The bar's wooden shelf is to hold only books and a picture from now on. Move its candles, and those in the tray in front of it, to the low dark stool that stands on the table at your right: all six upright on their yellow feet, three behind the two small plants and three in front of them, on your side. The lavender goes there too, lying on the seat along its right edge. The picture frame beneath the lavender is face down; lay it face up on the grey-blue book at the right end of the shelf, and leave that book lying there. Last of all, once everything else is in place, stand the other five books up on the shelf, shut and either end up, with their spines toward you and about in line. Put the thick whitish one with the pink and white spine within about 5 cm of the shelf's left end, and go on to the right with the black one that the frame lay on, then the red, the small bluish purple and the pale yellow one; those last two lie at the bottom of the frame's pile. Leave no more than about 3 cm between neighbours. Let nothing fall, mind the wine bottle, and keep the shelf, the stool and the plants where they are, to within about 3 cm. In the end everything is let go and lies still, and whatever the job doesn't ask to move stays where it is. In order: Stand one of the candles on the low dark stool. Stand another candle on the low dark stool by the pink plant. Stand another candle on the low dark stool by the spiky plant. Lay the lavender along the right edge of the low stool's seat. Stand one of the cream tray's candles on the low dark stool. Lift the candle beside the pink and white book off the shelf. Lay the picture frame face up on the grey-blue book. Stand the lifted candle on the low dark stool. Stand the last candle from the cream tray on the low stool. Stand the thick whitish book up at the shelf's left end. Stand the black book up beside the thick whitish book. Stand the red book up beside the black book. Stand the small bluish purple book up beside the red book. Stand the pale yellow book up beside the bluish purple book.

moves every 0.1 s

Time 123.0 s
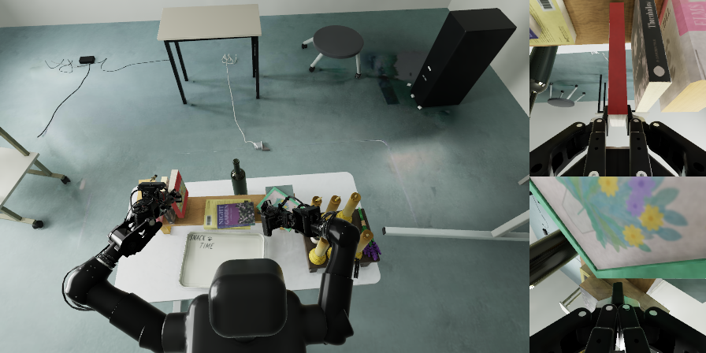C558 R493809390444569547510562422000e559717329 L406766396504570572600500494024e371721297

L499497501e500491498
L501492502
L500493502
L500497501
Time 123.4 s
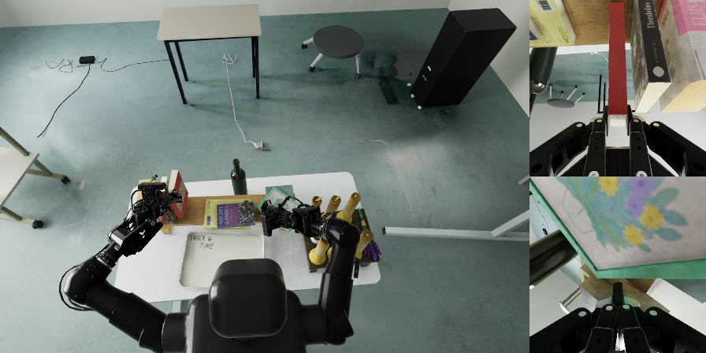C558 R493809390444569547510562422000e559717329 L406766396504569572600501494024e371719297

L500496501
L500497501
L500498501
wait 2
R490500499 L499506497
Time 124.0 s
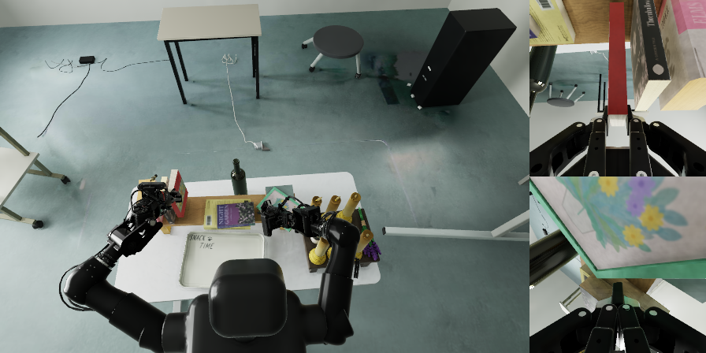C558 R493809390444569547510561422000e558717329 L406765396504568573600501494024e371719297

R480500499 L499513493
R472500497 L498518491
R471500497 L498517492500500500490
R470500496 L498513494e499494495
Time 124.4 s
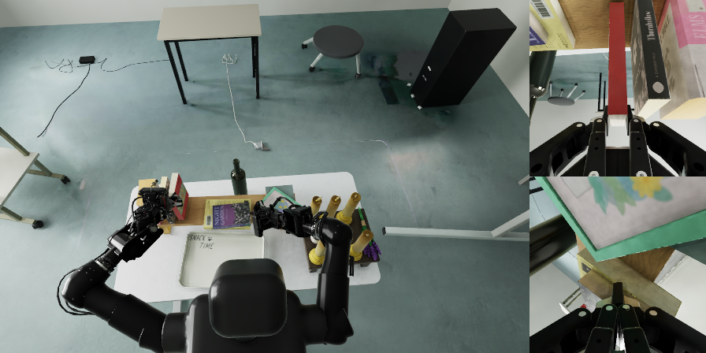C558 R484809390445569547510561422000e553718330 L406771393504568573600500494024e370720295

R471500497 L499512495e500491497
R471500497 L500502499500501500514
R471500497 L500501500499501500509
R470501496 L499501499499500500507
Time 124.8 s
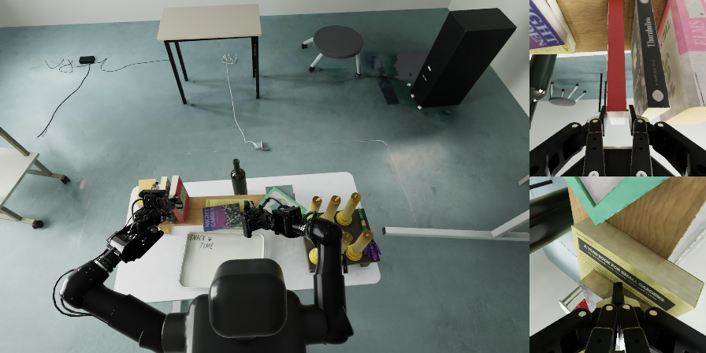C558 R473809389445568547509562422000e546720331 L406771393505567574600500493032e370717294

R471501496500499501500 L499503498
R475501496e490511502 L500504498
R482502496e494511501 L500504498e502492501
R491503497 L500504499e502492501
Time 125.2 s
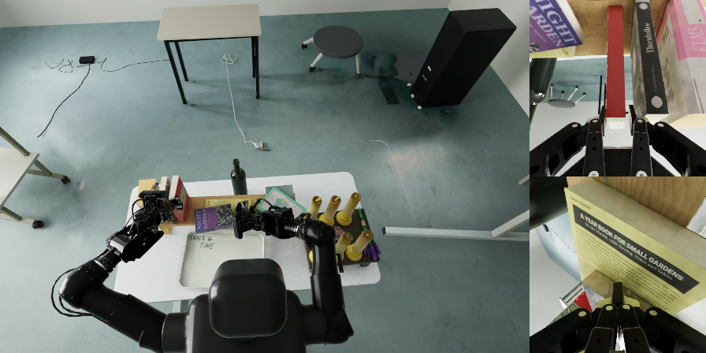C558 R465809388444568547509562422000e542723332 L406772393505568573600500493032e370716294

R496502497 L501497501
R498501498
R499501499 L499504499
R499501498 L499502499
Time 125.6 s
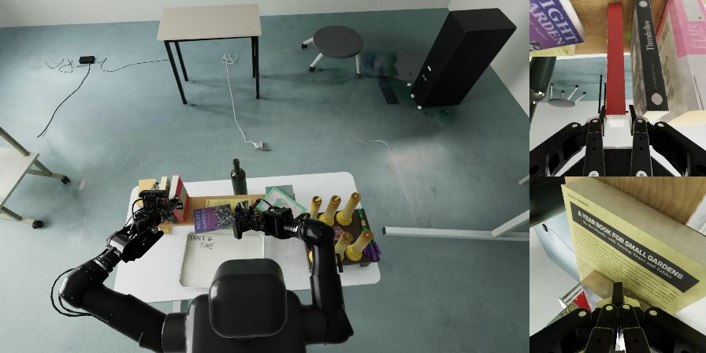C558 R465809388444568547509562422000e541723332 L406772393505568573600500493032e370716294

R499501498
R499501499
hold
hold
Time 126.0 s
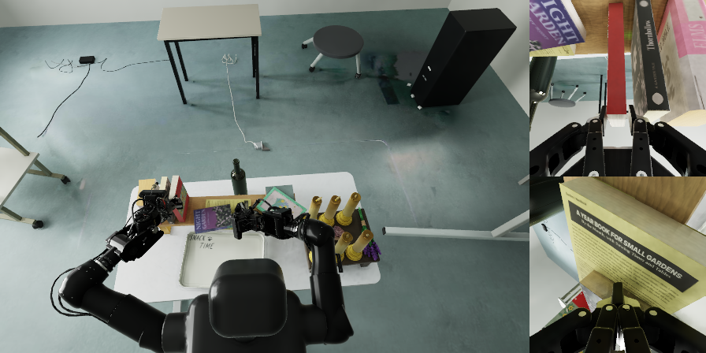C558 R464809388444568547510562422000e542723332 L406772393505568573600500493032e370715293

hold
R507490496 L499492491
R516480493 L499483483
R515461500501501500540 L498476478
R510447506501501500540 L497473477501500502500
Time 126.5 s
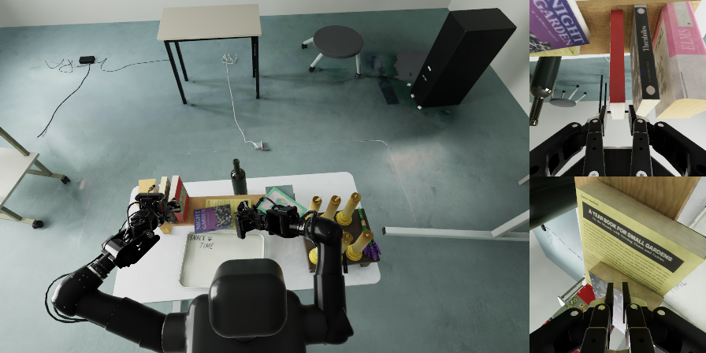C558 R468800385444569546510561421021e546716330 L406766386505569573600500493032e368713288

R499438511501501501540 L504485477502500493508
R494437515501502501540 L512497479503501482508
R490436516502502501533 L515514478502499472505
R489436516502503501519 L517522478503497466500
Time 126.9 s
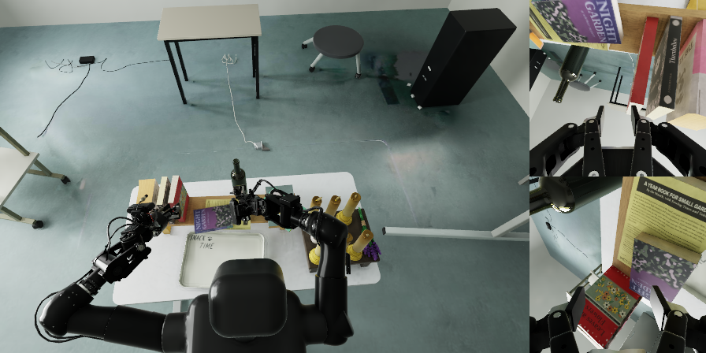C558 R465776390444568547508561421073e546704327 L414764378526559577595469491039e365714277

R489440513502503501506 L517532477502495465500
R489444510 L517536478502494465500
R491455507501502501500 L520539477502494464500
R493462506501502502500 L522542477502494464500
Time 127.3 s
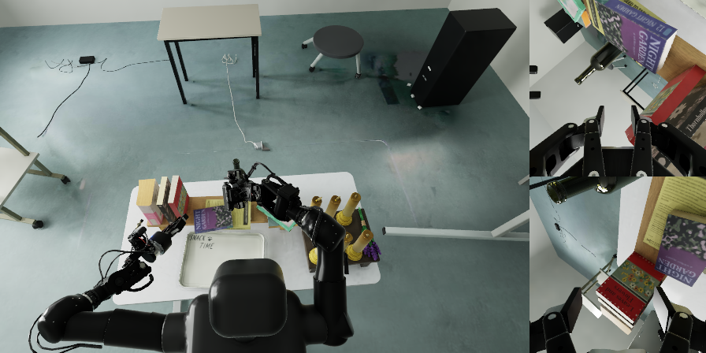C558 R461756393444567549505561421076e542697323 L422775371544532584567426493039e364719275

R495475503 L524544477503493466500
R497482503 L525546477503492467500
R499491501 L524543479501492473500
R500496501 L520538483500492479500
